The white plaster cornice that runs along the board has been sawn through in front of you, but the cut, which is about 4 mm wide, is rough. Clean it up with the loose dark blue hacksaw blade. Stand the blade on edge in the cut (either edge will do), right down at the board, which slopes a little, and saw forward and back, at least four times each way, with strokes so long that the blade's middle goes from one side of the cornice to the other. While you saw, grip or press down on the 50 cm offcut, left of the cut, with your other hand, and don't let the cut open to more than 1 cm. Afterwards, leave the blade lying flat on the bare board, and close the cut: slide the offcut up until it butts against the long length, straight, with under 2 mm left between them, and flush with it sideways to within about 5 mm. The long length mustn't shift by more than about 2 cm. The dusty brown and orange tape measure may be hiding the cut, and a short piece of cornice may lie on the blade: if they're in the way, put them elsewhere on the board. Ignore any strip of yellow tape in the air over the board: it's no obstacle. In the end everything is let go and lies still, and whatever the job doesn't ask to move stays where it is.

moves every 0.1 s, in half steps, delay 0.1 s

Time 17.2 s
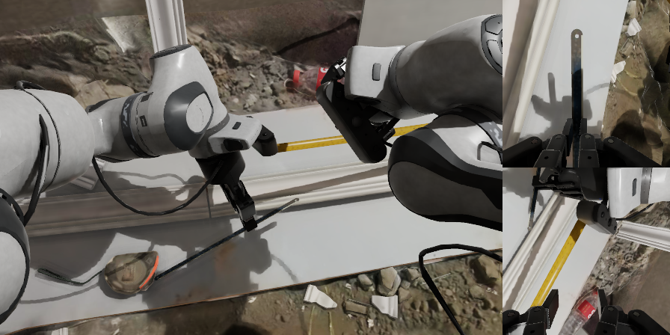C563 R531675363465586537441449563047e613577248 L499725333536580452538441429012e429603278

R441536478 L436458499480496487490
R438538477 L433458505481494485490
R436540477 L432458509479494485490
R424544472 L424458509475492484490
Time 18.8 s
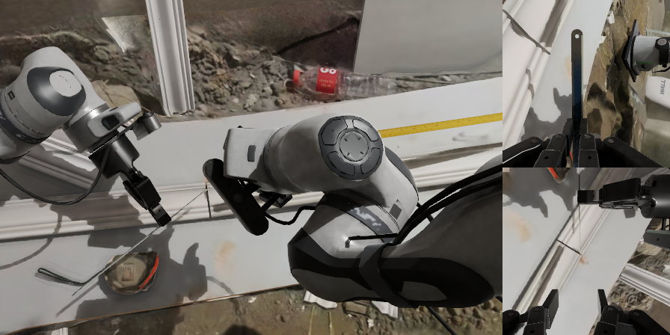C563 R494693345465586537441449563047e583573258 L462719332558552438537415463012e409613279

R422564498 L500468510497504493490
R428574510 L500468510499504494490
R444566518 L500470510499504494490
R455566526 L500470508499504494490
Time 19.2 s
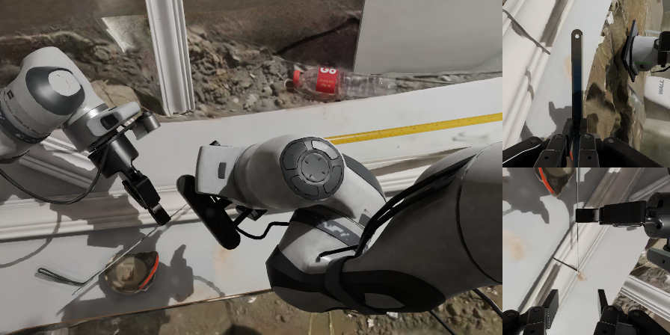C563 R486699342465586537441449563047e574574260 L461719332559552438537414464012e408613280

R464562531 L500470508499504494490
R470556532 L500470508499504494490
R477546529 L500470508499504494490
R481540528 L500470508499504494490
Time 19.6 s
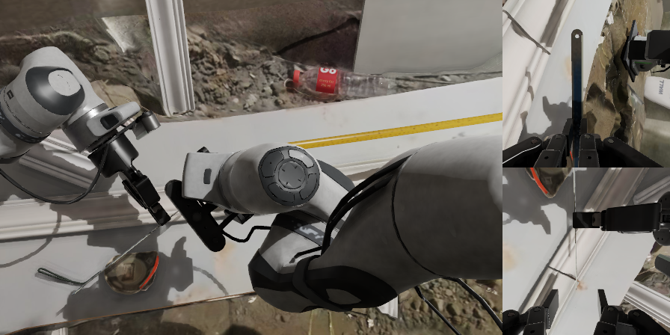C563 R480707344466586537441450563047e563578265 L461719332559551438536414464012e408613280

R482534525 L500474508499504496490
R484532523 L501484506
R485530519 L501492502
R485532519
